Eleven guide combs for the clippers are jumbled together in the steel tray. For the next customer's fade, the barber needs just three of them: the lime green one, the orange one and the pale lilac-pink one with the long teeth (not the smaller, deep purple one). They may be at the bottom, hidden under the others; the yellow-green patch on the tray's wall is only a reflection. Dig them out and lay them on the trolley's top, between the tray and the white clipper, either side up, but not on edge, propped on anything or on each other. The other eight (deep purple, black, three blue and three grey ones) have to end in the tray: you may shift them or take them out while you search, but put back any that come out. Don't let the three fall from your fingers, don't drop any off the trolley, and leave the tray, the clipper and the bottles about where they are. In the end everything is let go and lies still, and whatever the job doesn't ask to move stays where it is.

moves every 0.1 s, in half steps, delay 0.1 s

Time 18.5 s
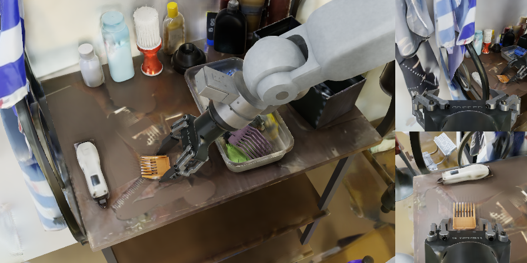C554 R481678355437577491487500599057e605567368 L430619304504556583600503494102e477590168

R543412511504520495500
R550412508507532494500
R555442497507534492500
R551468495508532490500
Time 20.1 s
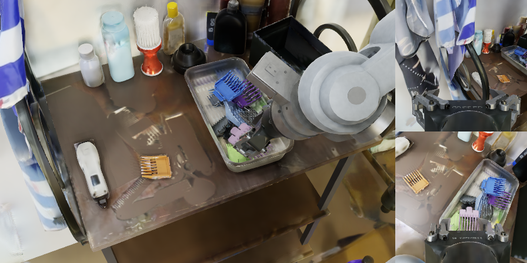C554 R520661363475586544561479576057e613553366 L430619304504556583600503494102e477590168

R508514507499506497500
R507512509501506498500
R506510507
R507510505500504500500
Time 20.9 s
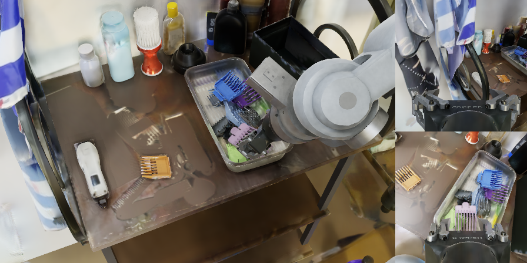C554 R523666365480587545565478573057e612556367 L430619304504556583600503494102e477590168

hold
hold
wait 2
R495520513
R490538526
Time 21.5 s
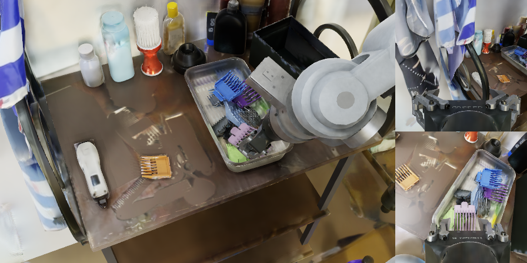C554 R523666366480587545565478573057e612557367 L430619304504556583600503494102e477590168

R494540523
R494530515
R497514508500500500462
R499506502500500500462
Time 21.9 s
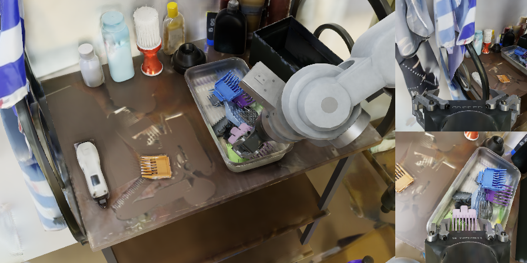C554 R521673370480587545565478572053e611560368 L430619304504556583600503494102e477590168

R500500500500500500471e502510501
R500500500500500500471
R500502500500502500471
R498488506
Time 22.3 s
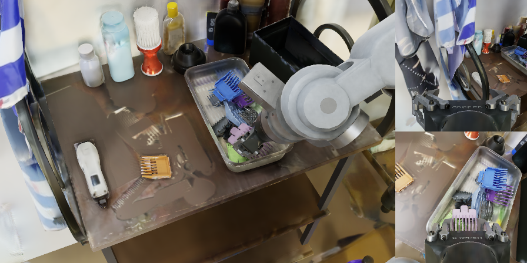C554 R521673370480587545565478572049e611561368 L430619304504556583600503494102e477590168

R496476511
R495452513
R498438512
R497426508
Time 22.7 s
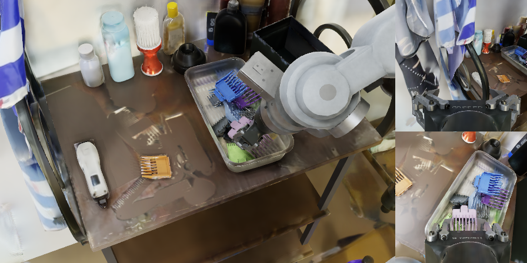C554 R521667371481587544566478572049e612558367 L430619304504556583600503494102e477590168

R497420503
R497448503
R497478503
hold
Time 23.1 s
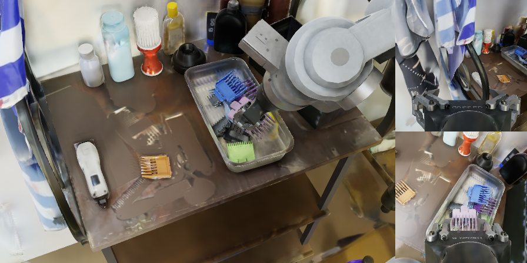C554 R520656372480587545566478572049e614551366 L430619304504556583600503494102e477590168

hold
R472500507496498501490
R441500510491496501490
R431498515490498503490
R431498515490498505490
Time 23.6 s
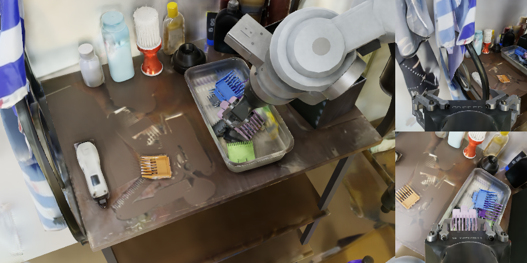C554 R514656373479589541564481574049e611552366 L430619304504556583600503494102e477590168

R429500514488498504490
R433498514489498502490
R431498515489498502490
R426500516488498504490
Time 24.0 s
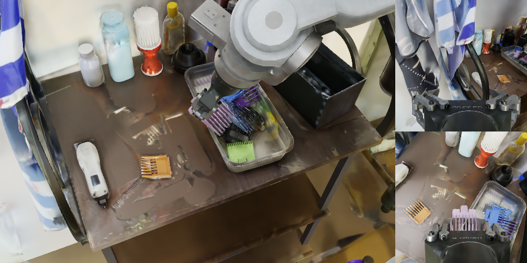C554 R501656375477592533563488577049e603554366 L430619304504556583600503494102e477590168

R432500516490498505490
R441522515490498503490
R445542512490498503490
R459546508491500501490
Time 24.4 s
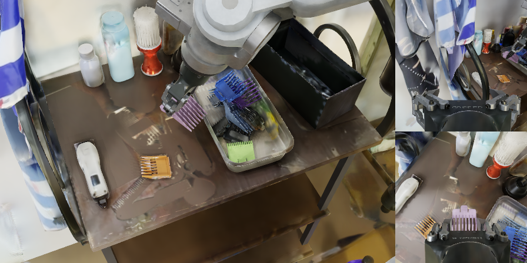C554 R488658377474593526561495579049e595558365 L430619304504556583600503494102e477590168

R481546506494500500490
R492544504e484508496
R500544500497500501490e486500497
R500532500
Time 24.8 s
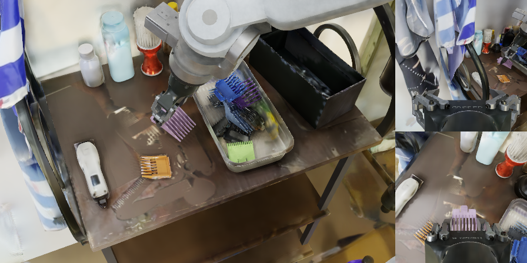C554 R484668377473594521561499580049e590563365 L430619304504556583600503494102e477590168

R501524504
R498522499498500499490
R499518497
R498512499e491492497
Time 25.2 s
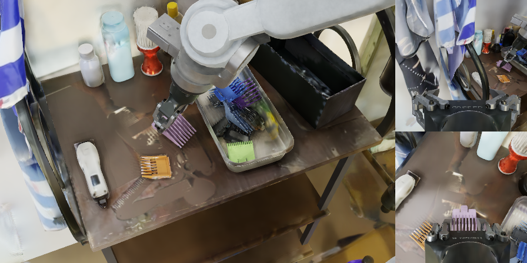C554 R484672378474594521561499579049e589564364 L430619304504556583600503494102e477590168

R498512499e491488497
R499510502
R499508502
R498510499
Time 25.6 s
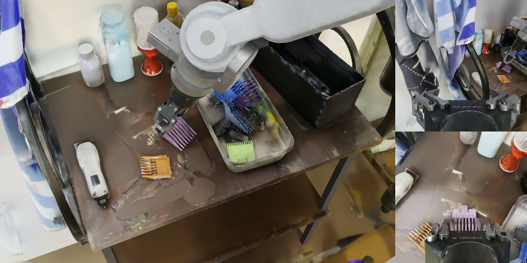C554 R484675378474594521561499579049e588563364 L430619304504556583600503494102e477590168

R498510499
R498506499499500502514
R498502499499500502513
R498502499500500500511
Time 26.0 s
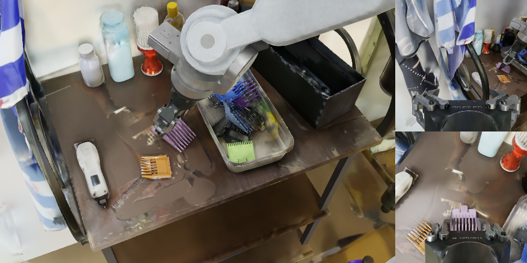C554 R484676378473594521561500580053e587564364 L430619304504556583600503494102e477590168

hold
hold
hold
hold
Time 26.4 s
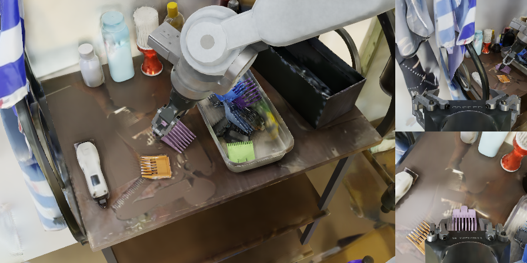C554 R484676377473594521561500580060e588563364 L430619304504556583600503494102e477590168

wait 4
R506468496500498500500
R512436491500496500500
R513428494500480500500
R513446494500468500500
R520470497502464501500
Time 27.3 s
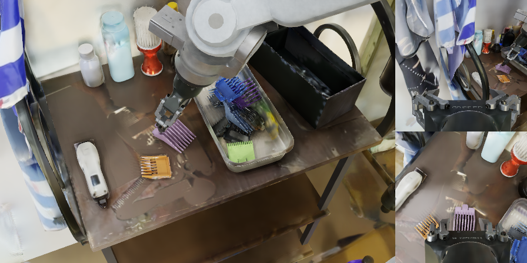C554 R486667376472594518552499585060e591557364 L430619304504556583600503494102e477590168

R522482497502464501500e512432490
R526492499501464498500e502428484
R524494505505464498500
R523496502503464499500
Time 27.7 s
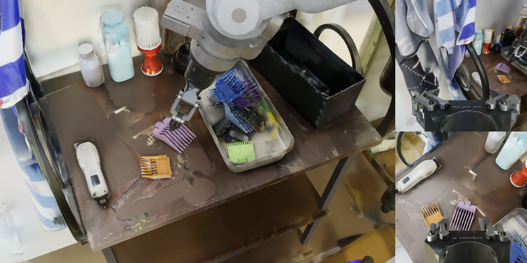C554 R490663375468594510528499596060e594547363 L430619304504556583600503494102e477590168

R525498496501464498500e502464488
R525498501503464499500e497458486
R525496503503462499500
R525498501501464498500
